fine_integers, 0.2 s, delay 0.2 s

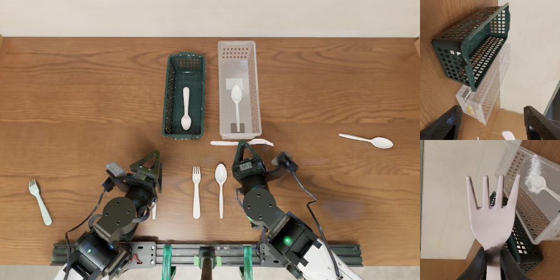R 283 -90 205, 95 16 -26, -18 -38 -91, 13. L 252 131 169, 89 -29 -36, 35 -7 93, 55. Camera 147 -6 750, 27 0 -96, 0 -100 0
28293,-8996,20491,-17437,10177,-11927,1256,25189,13072,16908,16112,12245,7965,5484

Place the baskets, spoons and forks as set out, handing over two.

26817,-10128,20664,-19124,9314,-10278,0,24232,18656,17732,18208,11340,7272,5524
